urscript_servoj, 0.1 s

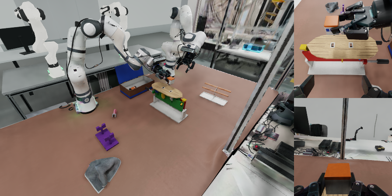R joints 77 15 -12 -118 -93 122 127, 446 2 298, 95 3 -30, 5 -100 8, 47. L joints -61 -16 29 -140 -51 144 92, 418 174 310, 5 -69 -72, -100 -8 0, 85. Camera 1050 -716 775, -63 52 -58, 64 77 0
servoj([1.3450, 0.2610, -0.2165, -2.0653, -1.6248, 2.1231, 2.2210]) # right
rq_move(114) # right
servoj([-1.0651, -0.2733, 0.5009, -2.4489, -0.8898, 2.5101, 1.6137]) # left
rq_move(0) # left

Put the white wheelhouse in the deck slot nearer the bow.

servoj([1.3161, 0.3366, -0.2042, -2.0559, -1.7348, 2.1293, 2.3986]) # right
rq_move(153) # right
rq_move(1) # left
